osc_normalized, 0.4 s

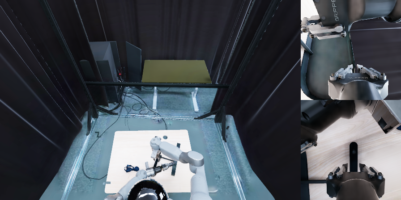R 469 -42 21, -11 -1 -99, 36 93 -5, 34. L 402 -188 154, 31 -95 11, -10 8 99, 14. Camera -52 -22 1440, 68 2 -73, 0 -100 -3

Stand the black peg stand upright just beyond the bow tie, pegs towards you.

[0.002, 0.005, 0.001, 0.005, 0.003, 0.011, 1.00, -0.001, 0.005, -0.016, 0.003, 0.005, 0.004, 1.00]
